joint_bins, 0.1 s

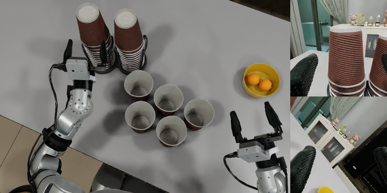R joints -3 -51 -3 -7 19 -16 25, 351 -167 279, 77 61 20, 34 -65 68, 74. L joints -10 40 0 -19 -40 22 36, 379 281 254, 93 33 15, 34 -94 0, 77. Camera 67 -16 961, 31 13 -94, 38 -92 0

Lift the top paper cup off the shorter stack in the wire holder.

128 128 128 128 128 128 128 243 120 127 126 144 130 123 121 254
